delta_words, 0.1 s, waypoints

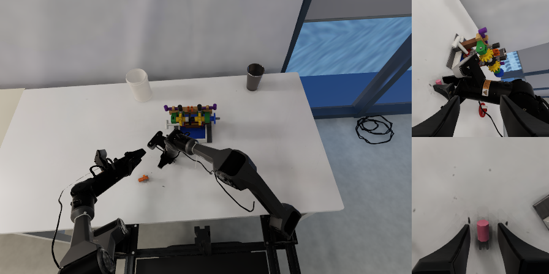R -185 956 439, -25 96 14, 53 1 85, 35. L -261 776 359, 54 39 74, 49 -87 10, 53. Camera 979, -2 87 49, 100 3 0

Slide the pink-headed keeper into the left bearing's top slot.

R left 3 down 4 tipaway 0 close 1 L right 0 tipnear 1 close 1
